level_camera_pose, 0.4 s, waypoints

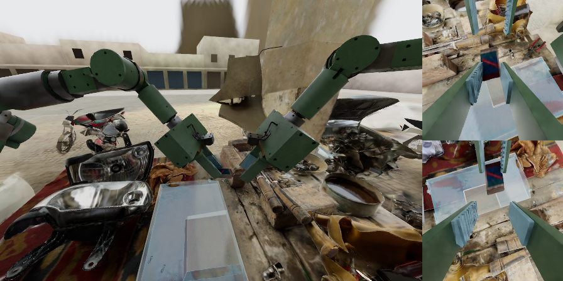R 89 211 281, -49 86 9, 17 0 99, 44. L 13 218 294, 63 76 -11, -17 0 -99, 26. Base. Camera 430, 0 42 91, 100 0 0
R522553320451586509517500599044 L503555324563576489483500401026 B500500500

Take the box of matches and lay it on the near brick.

R513556323450586506511500599044 L503555324563577489483500401020 B500500501
